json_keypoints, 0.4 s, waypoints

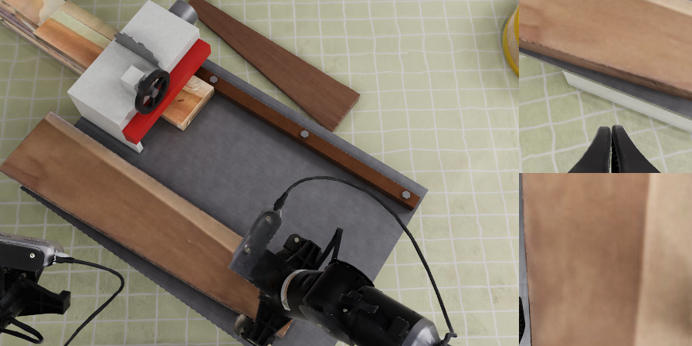R 225 5 125, 20 33 -92, 85 -52 0, 97. L 247 292 200, 64 -14 -75, -21 -98 0, 0. Camera 88 11 934, 36 0 -93, 0 -100 0
{"right": {"points": [201.4, -34.8, 235.1, 175.8, 35.9, 124.9, 275.2, -25.2, 124.4]}, "left": {"points": [170.2, 309.1, 290.7, 245.3, 282.7, 200.4, 249.5, 302.2, 200.4]}}

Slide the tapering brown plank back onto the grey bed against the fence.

{"right": {"points": [203.5, -31.8, 232.1, 177.5, 39.3, 121.9, 278.0, -22.5, 121.4]}, "left": {"points": [170.3, 309.0, 290.7, 245.4, 282.4, 200.5, 249.6, 302.0, 200.4]}}
